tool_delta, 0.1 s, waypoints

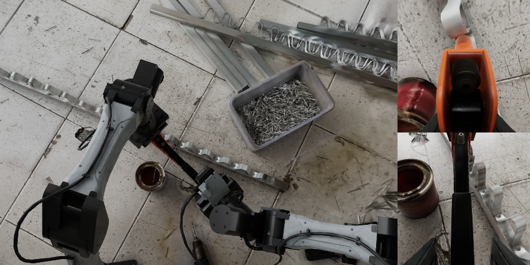R 6 951 88, -59 56 59, 70 -2 72, 45. L -116 954 205, 9 99 -8, 69 0 73, 30. Camera 1049, 0 98 21, 100 0 0

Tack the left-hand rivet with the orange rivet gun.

R494500505502500499499 L503501500500503499470
